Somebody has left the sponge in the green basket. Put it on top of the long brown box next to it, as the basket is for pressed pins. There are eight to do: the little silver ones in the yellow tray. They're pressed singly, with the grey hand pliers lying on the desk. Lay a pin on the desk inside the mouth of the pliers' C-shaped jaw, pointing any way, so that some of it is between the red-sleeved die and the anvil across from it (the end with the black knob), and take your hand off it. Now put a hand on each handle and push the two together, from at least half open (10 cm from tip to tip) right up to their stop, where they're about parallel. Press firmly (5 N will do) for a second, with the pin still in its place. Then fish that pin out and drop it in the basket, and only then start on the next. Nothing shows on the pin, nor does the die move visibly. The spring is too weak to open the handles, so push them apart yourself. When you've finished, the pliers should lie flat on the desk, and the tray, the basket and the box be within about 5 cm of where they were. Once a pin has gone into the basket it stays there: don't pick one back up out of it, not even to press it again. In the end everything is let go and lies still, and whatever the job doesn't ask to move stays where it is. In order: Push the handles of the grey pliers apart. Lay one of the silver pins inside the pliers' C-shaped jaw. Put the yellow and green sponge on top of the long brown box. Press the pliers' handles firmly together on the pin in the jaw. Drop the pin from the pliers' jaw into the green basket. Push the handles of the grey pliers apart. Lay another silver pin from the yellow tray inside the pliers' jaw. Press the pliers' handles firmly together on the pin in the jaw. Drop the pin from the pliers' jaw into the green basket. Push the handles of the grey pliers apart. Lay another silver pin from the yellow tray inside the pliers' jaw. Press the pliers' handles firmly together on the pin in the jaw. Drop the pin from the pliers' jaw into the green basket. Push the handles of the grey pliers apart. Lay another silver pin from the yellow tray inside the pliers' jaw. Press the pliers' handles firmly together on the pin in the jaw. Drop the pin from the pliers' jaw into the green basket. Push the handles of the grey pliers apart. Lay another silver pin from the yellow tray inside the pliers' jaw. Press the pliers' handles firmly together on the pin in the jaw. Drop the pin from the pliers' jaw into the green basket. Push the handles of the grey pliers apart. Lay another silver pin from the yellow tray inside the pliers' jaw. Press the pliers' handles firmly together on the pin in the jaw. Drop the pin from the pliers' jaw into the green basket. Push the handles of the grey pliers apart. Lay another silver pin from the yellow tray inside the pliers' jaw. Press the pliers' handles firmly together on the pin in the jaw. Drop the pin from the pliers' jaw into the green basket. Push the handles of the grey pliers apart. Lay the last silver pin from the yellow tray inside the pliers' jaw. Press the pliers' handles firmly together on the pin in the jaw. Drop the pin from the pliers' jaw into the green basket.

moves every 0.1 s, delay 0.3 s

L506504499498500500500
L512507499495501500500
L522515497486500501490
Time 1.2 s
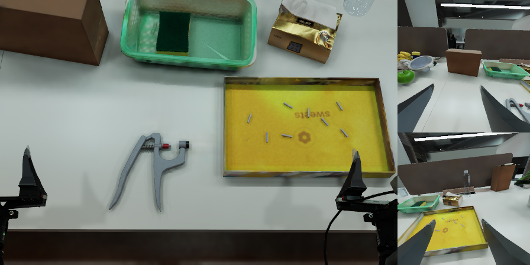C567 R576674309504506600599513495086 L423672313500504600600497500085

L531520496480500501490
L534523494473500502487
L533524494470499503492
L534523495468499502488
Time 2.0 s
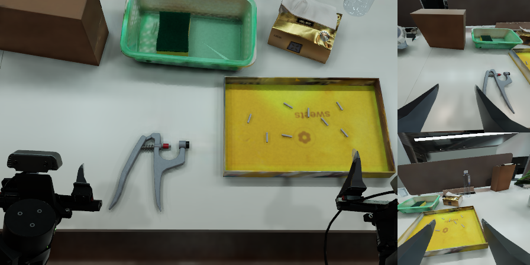C567 R576674309504506600599513495086 L446686309507554584600500492065

L540527491466502501492
L539527491469502501487
L537527490472503501491
L525523492483502501494
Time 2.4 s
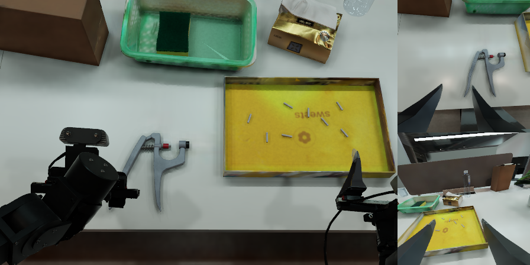C567 R576674309504506600599513495086 L461696307506585552599499490050

L514519493492501501500
L505510497
L502503499
hold
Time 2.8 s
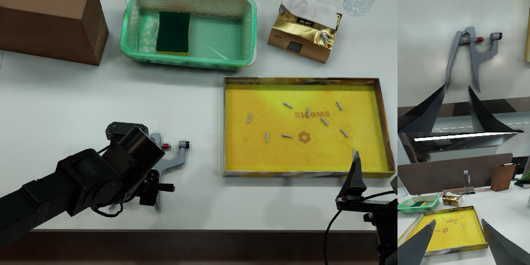C567 R576674309504506600599513495086 L473705304506597525599497487039

hold
hold
hold
hold
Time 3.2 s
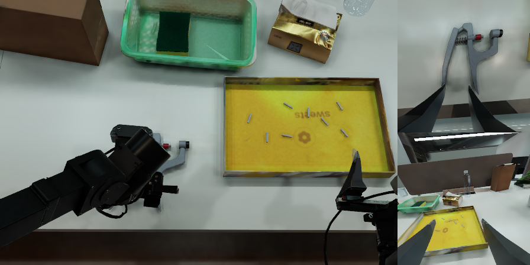C567 R576674309504506600599513495086 L474707303506597525599497488039

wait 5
R496503503497497498500 L501507501500501500500
R492506506495495496500 L502514501500502500500
R483508512489487489486 L503518501
R477507516485480484486 L503518502
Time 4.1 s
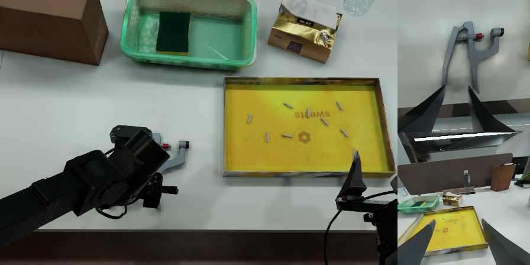C567 R576674309504507600599513495086 L474707303506597524599497488039

R474508518481474480483 L503511502501501499515
R474509518479471478490 L502504502500501499515
R474512516477469476486 L500501502500503500516
R475515514475469476491 L498501502500504500509
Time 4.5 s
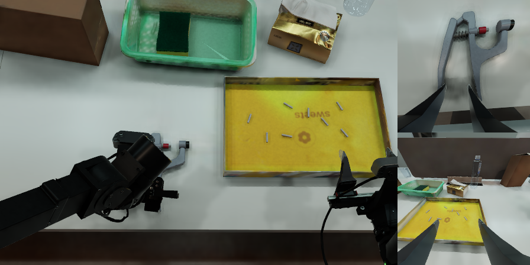C567 R571680313490527596599500510071 L474713303506597524599498487041

R476516512474469476487 L496500502501505500512
R477517511473469476491 L495500503501505500508
R477518510473469476487 L495500503500505500512
R478518510473470475491 L496500503500505500508
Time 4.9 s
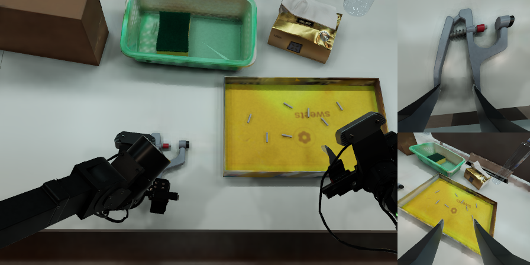C567 R563685320471561574586483548054 L474713303507597524599497483061

R478519510473471476485 L497500502500504500505
R478520510473471476489
R478526509476475480485 L500492501501501501495
R478530508479479483490 L500483501501501501495
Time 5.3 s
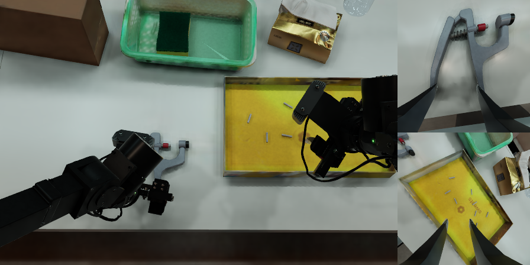C567 R554690326472589537556484581037 L472713303508597523598497478073

R485526504487488490495 L500472510501500500493
R491521500494495496500 L500467517502499500500
R498509498 L500463536504498500500
R498503499 L500462550506498500500
